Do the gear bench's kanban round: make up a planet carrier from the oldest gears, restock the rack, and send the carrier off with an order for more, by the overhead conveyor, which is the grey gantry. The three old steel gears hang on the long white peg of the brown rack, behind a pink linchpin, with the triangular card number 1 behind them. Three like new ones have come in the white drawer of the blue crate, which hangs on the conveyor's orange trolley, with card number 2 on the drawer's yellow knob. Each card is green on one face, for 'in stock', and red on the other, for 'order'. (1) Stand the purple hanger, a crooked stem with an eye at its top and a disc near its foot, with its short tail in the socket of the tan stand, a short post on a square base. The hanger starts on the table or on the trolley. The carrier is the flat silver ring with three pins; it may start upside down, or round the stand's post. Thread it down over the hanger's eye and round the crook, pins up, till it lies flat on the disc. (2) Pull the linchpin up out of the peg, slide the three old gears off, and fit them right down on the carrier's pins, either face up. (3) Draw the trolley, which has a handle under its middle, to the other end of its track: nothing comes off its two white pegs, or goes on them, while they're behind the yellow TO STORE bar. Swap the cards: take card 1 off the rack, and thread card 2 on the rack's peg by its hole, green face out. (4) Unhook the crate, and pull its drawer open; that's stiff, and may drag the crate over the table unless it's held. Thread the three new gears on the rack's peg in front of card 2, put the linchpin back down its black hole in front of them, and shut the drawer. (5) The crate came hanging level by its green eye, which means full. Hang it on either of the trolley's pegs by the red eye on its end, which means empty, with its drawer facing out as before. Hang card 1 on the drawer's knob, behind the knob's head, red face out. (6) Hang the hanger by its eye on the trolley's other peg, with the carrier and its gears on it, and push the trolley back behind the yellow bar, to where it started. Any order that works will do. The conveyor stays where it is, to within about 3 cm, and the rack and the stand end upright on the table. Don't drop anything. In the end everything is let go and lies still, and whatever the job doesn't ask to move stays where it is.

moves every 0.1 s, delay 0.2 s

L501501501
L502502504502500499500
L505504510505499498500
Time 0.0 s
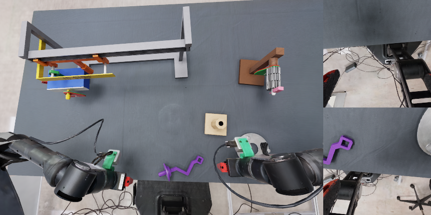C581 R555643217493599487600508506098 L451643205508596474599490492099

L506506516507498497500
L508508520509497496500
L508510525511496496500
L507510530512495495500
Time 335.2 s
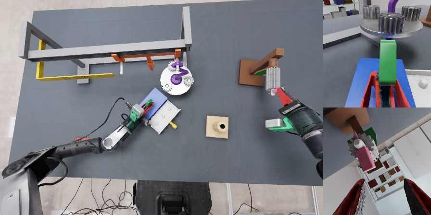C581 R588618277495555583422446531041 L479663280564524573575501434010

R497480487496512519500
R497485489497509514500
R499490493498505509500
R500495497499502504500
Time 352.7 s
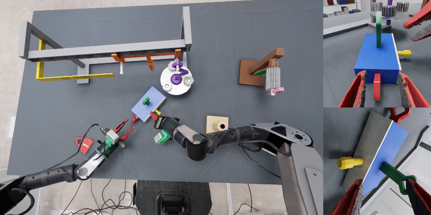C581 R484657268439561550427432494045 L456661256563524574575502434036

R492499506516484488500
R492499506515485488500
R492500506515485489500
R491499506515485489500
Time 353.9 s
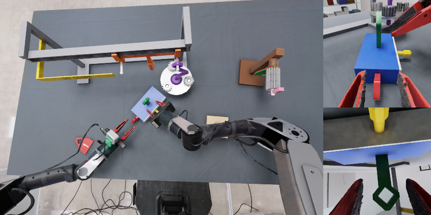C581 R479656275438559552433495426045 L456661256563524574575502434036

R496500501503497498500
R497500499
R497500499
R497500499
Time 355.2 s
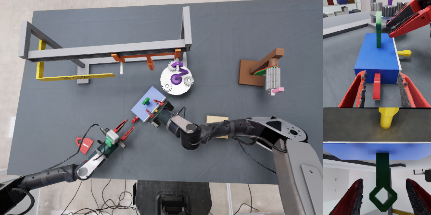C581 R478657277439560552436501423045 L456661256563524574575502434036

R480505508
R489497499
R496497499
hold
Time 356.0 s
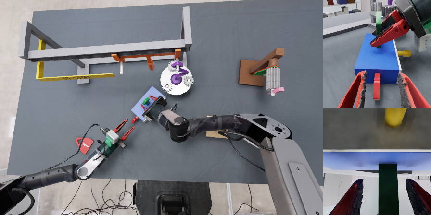C581 R472662282442563553434502425032 L456661256563524574575502434036

R502501501500500499489
R501501501500500500489
R501500501501500500489
hold
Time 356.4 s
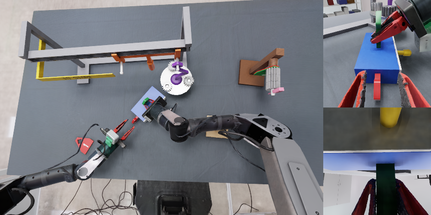C581 R471661281442562552434501425018 L456661256563524574575502434036

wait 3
R500484501
R500455501
R498442501
R495454505504498502490
R496479505
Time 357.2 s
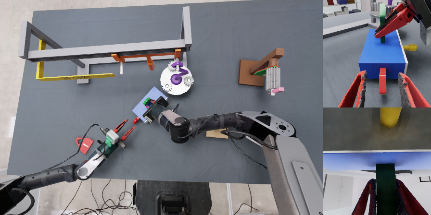C581 R473652280444565552433501426018 L456661256563524574575502434036

R498494501
R497496499
R497496499
R498496499
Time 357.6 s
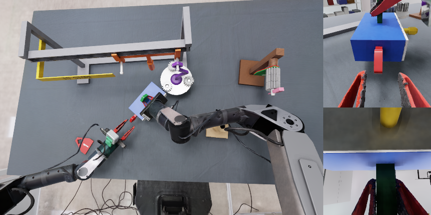C581 R473647282443563553434503425018 L456661256563524574575502434036

R498497500
R498497500
R498498499
R498499499
R498499499
hold
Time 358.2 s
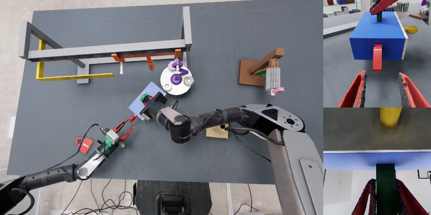C581 R472647282442563553434502425018 L456661256563524574575502434036

hold
R499500500499501501490
R500500501498503503490
R500499503498505505490
R500499505497508508490
R501501505496510511490
R501503505494511513490
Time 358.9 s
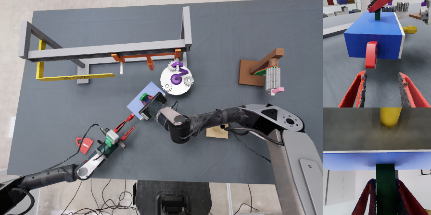C581 R472645283442560555429494430018 L456661256563524574575502434036

R503505506493512514490
R504504507493513516490
R505504507493513517490
R505505506492513518490
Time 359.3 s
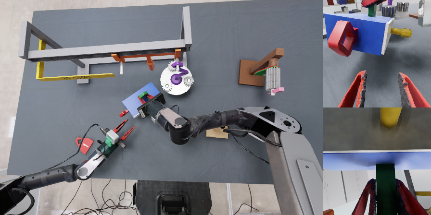C581 R471644285438551560422472444018 L456661256563524574575502434036

R506505505491512518490
R506505504491511518490
R506504504492511518490
R506505503492510518490
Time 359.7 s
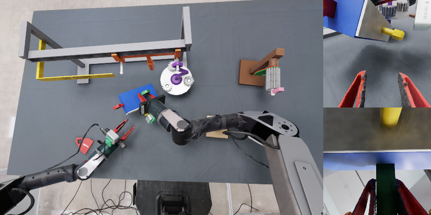C581 R471643286436541565426444462018 L456661256563524574575502434036

R506505501492509517490
R506505501492507516490
R505505500493506514490
R506505501494505511490
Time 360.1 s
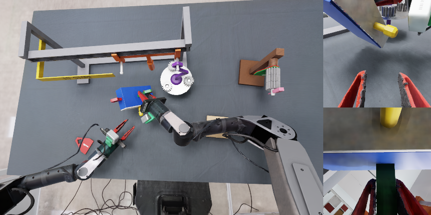C581 R471643287434531568440423478018 L456661256563524574575502434036

R505505500495504509490
R505504500497504507490
R504504500498503504490
R503505500
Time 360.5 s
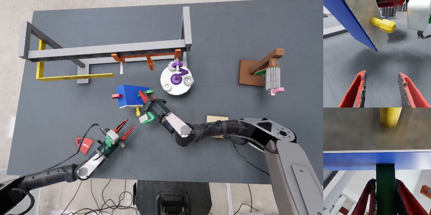C581 R472643287434526570451414486018 L456661256563524574575502434036

R504504501
R503503501
R503503501
R503503501
R503503501
R502502501
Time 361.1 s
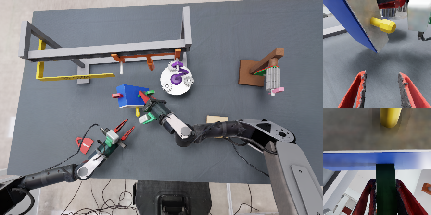C581 R472643287434526570452413487018 L456661256563524574575502434036

hold
hold
hold
R500499501500500501490
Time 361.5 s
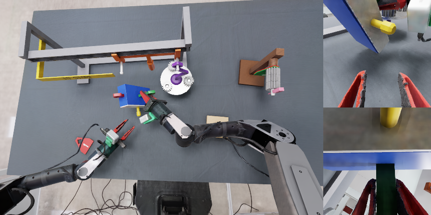C581 R473644287434526571452413488018 L456661256563524574575502434036

R500499503500501504490
R499499506499503508490
R498500508497504511490
R496500508497503514490
R493498507497502516490
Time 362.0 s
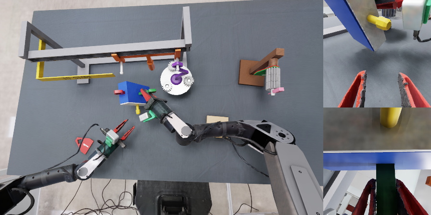C581 R474644290436521574461408492018 L456661256563524574575502434036

R493500506496502516490
R493501505496502515490
R492501502497500515490
R492502501497499513490
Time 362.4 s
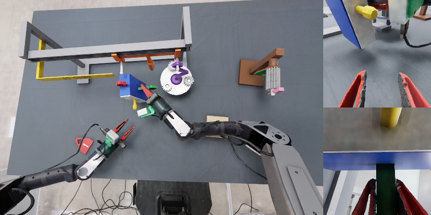C581 R473643294435509576483401498018 L456661256563524574575502434036

R493503500497499510490
R494502500497499508490
R494500498499499505490
R495499498
